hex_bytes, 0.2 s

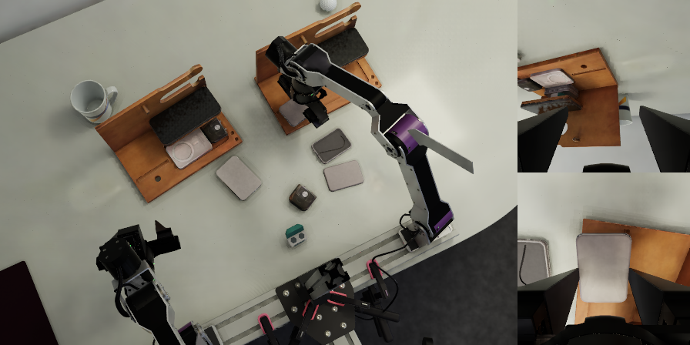R 99 1349 518, 0 100 0, -59 0 80, 59. L -252 1234 197, -19 71 68, -96 0 -27, 74. Camera 1407, 0 97 25, 100 0 0

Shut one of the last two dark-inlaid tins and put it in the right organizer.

80D80D81D7F8801809CC0800800800800800800275
